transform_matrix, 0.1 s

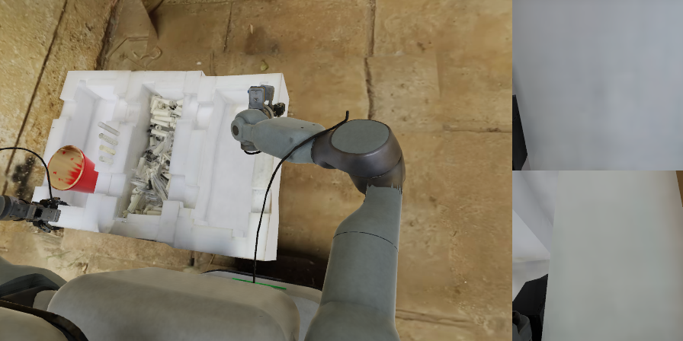R 623 40 165, 61 0 -79, -1 -100 -1, 55. L 141 764 160, -1 2 -100, -100 -1 1, 77. Camera 163 -175 1110, 22 24 -95, 14 -97 -21
right matrix: 0.789 -0.013 0.614 0.623 -0.016 -1.000 0.000 0.040 0.614 -0.010 -0.789 0.165; gripper: 0.055
left matrix: 0.007 -1.000 -0.010 0.141 -1.000 -0.008 0.018 0.764 -0.018 0.010 -1.000 0.160; gripper: 0.077

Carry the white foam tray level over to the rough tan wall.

right matrix: 0.790 -0.002 0.613 0.620 -0.008 -1.000 0.007 0.045 0.613 -0.011 -0.790 0.161; gripper: 0.015
left matrix: 0.008 -1.000 -0.006 0.145 -0.999 -0.008 0.033 0.771 -0.033 0.006 -0.999 0.159; gripper: 0.037
